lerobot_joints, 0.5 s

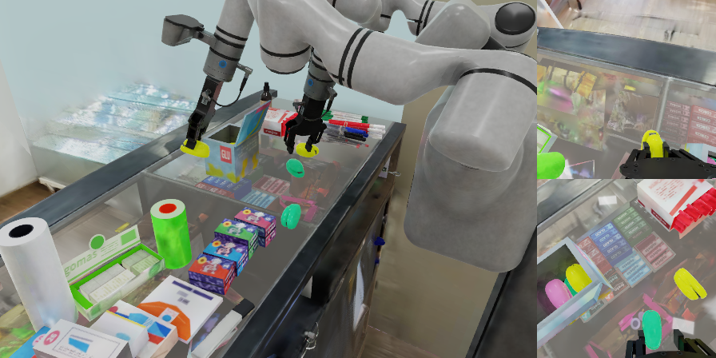R joints 92 87 -122 -89 -102 -108 305, 341 -52 69, 26 -9 -96, -60 -79 -9, 41. L joints -101 -87 118 43 119 103 -238, 493 125 119, 32 21 -93, 30 -95 -11, 20. Camera 9 683 463, 42 -75 -51, -87 -49 0
{"right_j1.pos": 92.4, "right_j2.pos": 86.7, "right_j3.pos": -122.1, "right_j4.pos": -89.3, "right_j5.pos": -101.8, "right_j6.pos": -108.2, "right_j7.pos": 304.9, "right_grip.pos": 67, "left_j1.pos": -100.7, "left_j2.pos": -87.3, "left_j3.pos": 117.8, "left_j4.pos": 42.9, "left_j5.pos": 118.6, "left_j6.pos": 103.1, "left_j7.pos": -238.0, "left_grip.pos": 32}

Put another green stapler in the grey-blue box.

{"right_j1.pos": 92.1, "right_j2.pos": 86.7, "right_j3.pos": -123.6, "right_j4.pos": -89.5, "right_j5.pos": -101.4, "right_j6.pos": -106.7, "right_j7.pos": 306.1, "right_grip.pos": 68, "left_j1.pos": -103.5, "left_j2.pos": -87.9, "left_j3.pos": 118.9, "left_j4.pos": 44.1, "left_j5.pos": 117.7, "left_j6.pos": 104.5, "left_j7.pos": -230.0, "left_grip.pos": 22}
